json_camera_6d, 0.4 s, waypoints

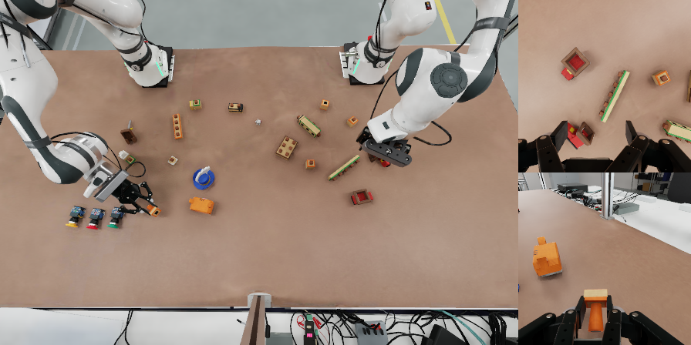R -406 138 882, 71 64 30, -57 77 -28, 31. L 379 -65 783, 2 33 94, -88 -44 18, 78. Camera 928, -2 -33 -94
{"right": {"position": [-0.406, 0.138, 0.882], "rotation": [0.410, -0.025, -0.912, -0.574, 0.770, -0.279], "gripper": 0.031}, "left": {"position": [0.379, -0.065, 0.783], "rotation": [-0.476, 0.833, -0.281, -0.879, -0.443, 0.177], "gripper": 0.078}}

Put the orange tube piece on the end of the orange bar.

{"right": {"position": [-0.404, 0.118, 0.880], "rotation": [0.425, -0.008, -0.905, -0.555, 0.788, -0.268], "gripper": 0.000}, "left": {"position": [0.379, -0.065, 0.783], "rotation": [-0.477, 0.833, -0.280, -0.879, -0.443, 0.178], "gripper": 0.077}}
